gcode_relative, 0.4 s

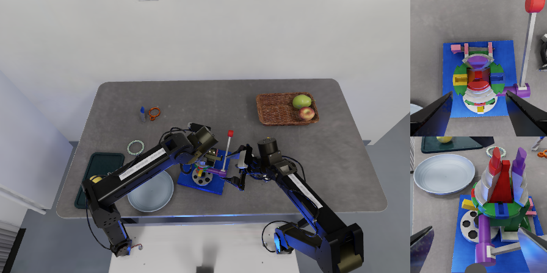R 243 -96 187, 22 82 -52, 96 -26 0, 84. L 275 -1 250, 49 -14 -86, -28 -96 0, 53. Camera -121 -34 986, 53 2 -85, -1 -100 -3

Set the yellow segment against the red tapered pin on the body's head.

T1 G91 G1 X0.0 Y0.0 Z0.0 A0.0 B0.0 C0.0 S85.0
T2 G91 G1 X-1.4 Y-0.4 Z2.7 A0.0 B0.0 C0.0 S53.7
